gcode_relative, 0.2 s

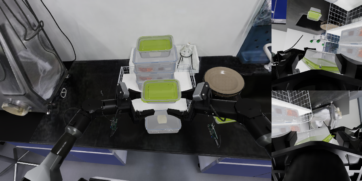R 312 -51 326, 32 89 -34, -90 39 19, 86. L 307 64 324, 37 -86 -34, 88 44 -16, 85. Camera 3 5 813, 59 18 -79, 12 -98 -13

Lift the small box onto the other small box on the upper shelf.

T1 G91 G1 X0.2 Y-0.1 Z0.4
T2 G91 G1 X-0.3 Y-0.4 Z1.1 A-0.1 B-0.2 C-0.1 S85.7
